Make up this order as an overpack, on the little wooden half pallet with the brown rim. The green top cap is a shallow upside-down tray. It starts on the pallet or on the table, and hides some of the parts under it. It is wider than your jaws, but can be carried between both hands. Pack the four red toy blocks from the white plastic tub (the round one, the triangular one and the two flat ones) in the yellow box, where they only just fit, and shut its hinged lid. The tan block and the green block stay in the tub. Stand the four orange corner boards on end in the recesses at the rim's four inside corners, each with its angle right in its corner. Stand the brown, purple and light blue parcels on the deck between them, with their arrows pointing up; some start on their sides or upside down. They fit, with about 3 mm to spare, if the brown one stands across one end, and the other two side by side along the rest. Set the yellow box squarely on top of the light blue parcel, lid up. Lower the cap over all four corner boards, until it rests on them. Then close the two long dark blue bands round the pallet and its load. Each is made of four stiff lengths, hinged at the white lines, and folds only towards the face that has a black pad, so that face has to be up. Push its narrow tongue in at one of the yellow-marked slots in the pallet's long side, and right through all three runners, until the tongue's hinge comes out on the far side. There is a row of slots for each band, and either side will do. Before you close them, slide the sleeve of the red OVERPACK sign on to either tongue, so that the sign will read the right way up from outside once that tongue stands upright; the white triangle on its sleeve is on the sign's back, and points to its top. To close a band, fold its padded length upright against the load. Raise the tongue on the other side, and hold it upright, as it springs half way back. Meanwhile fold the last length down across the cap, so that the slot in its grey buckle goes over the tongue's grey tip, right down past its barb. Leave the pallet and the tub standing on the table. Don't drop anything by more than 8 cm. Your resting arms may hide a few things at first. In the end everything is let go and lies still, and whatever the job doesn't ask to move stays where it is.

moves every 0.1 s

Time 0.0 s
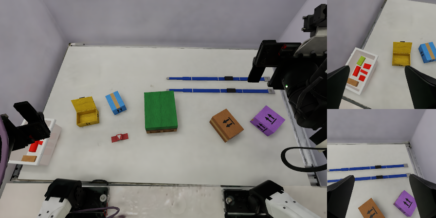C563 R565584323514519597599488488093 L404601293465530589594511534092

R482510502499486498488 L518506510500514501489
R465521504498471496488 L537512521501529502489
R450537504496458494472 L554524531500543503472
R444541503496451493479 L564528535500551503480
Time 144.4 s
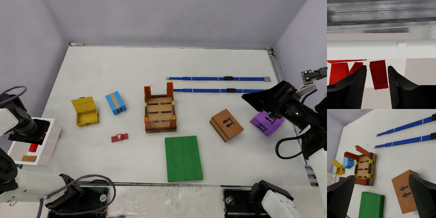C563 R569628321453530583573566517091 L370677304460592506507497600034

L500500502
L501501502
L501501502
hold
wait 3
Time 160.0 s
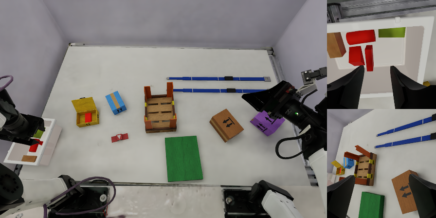C563 R569628321453530583573566517091 L372664301461592506515500599042

L496521500
L497520498
L497519497
L497517497
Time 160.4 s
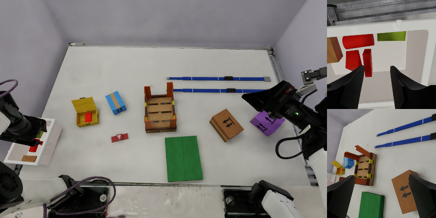C563 R569628321453530583573566517091 L372668301460591507515499599042

L498517496498500498500
L499517495497500497500
L500518494497500497500
L501516494497500497500
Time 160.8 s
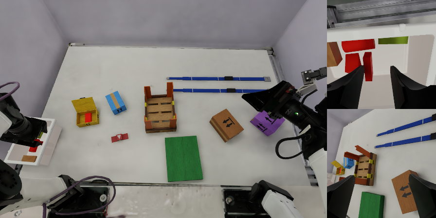C563 R569628321453530583573566517091 L371670301460592507515499599042

L501514495497500497500
L501511496497500497500
L501510496498500497500
L501509496498500497500
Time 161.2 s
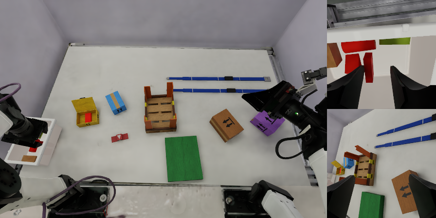C563 R569628321454530583573566517091 L371671301461592506515500599042

L501508497498500498500
L501508497498500498500
L502507498
L502507498
L502501497
L503496496
L503496496
L503496496
L502496497
L502496497
L502496497
L502496497
L502496497
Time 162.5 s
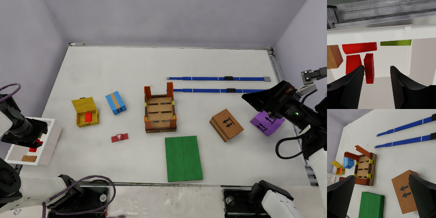C563 R569628321454530583573566517091 L371672300461592506515500599042

L502496497
L503495496
L504494495
L504492494
L504491494
L504491495
L502491497
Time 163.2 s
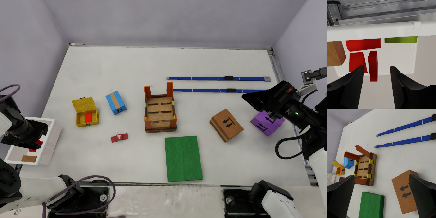C563 R569628321454530583573566517091 L372672298463593503515502599042

L501490500
L500490500
L500490501
L499491502
